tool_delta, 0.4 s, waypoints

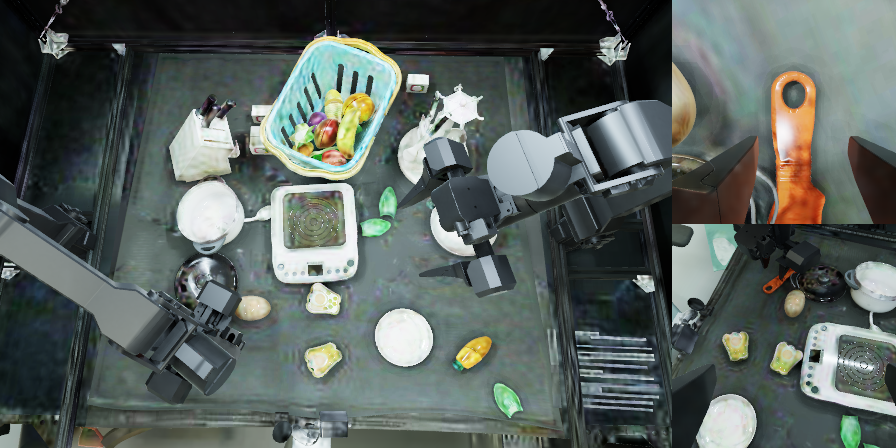R 98 572 157, -72 67 -19, -26 -1 96, 86. L -215 830 42, 11 99 -5, -46 0 -89, 45. Camera 878, -1 96 29, 100 1 0

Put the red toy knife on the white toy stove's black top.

R500500500500500500500 L492496537501499501501
